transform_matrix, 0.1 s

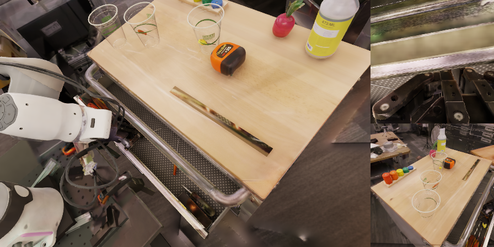R 330 12 -104, 44 -8 -89, 19 98 1, 11. Camera 320 -372 451, 20 46 -86, 71 -68 -20
matrix: -0.875 0.195 0.442 0.330 0.177 0.981 -0.081 0.012 -0.450 0.008 -0.893 -0.104; gripper: 0.011

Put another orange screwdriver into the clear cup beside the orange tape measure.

matrix: -0.873 0.162 0.459 0.336 0.146 0.987 -0.071 0.009 -0.465 0.005 -0.885 -0.104; gripper: 0.000
